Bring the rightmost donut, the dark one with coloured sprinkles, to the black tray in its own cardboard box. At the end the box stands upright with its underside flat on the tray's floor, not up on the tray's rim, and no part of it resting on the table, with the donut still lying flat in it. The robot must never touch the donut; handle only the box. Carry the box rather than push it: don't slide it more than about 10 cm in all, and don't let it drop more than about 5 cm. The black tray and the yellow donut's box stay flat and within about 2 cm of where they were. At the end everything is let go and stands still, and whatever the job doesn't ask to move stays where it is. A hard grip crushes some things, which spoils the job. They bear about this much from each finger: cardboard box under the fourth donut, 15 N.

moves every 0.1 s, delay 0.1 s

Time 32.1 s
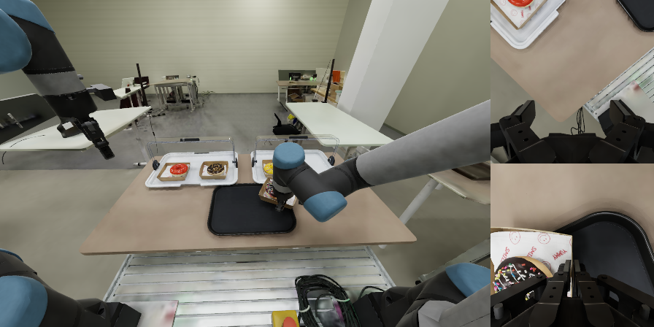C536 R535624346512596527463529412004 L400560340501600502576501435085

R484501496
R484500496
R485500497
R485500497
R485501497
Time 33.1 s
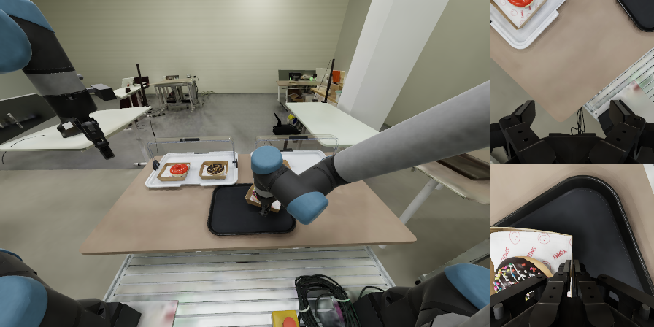C536 R521624342512596527463529412004 L400560340501600502576501435085

R485501497
R487503497
R489504498
R490506498
R491505498
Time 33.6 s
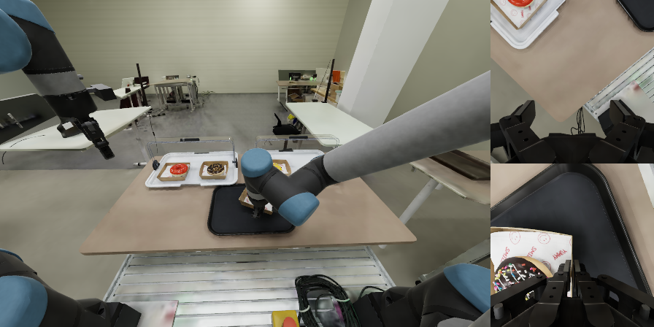C536 R515625340512596527463529412004 L400560340501600502576501435085

R491505499
R492504499
R493503500
R495504500
R496505501
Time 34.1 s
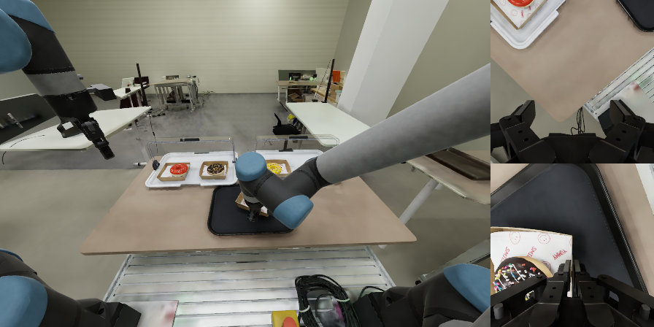C536 R512627339512596527463529412004 L400560340501600502576501435085

R497506500
R497505500
R498505500
R498505501
R498504501
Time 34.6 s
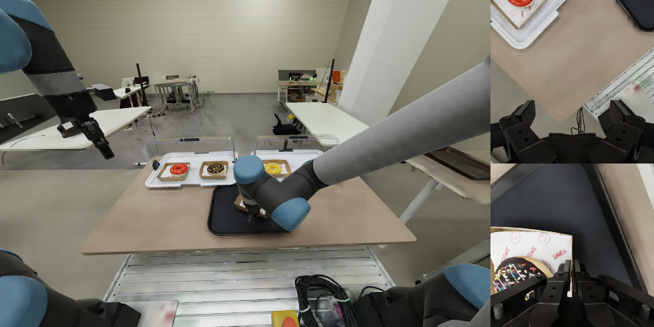C536 R511629339512596527463529412004 L400560340501600502576501435085

R498504500
R499503500
R499503501
R499503501
R499504500
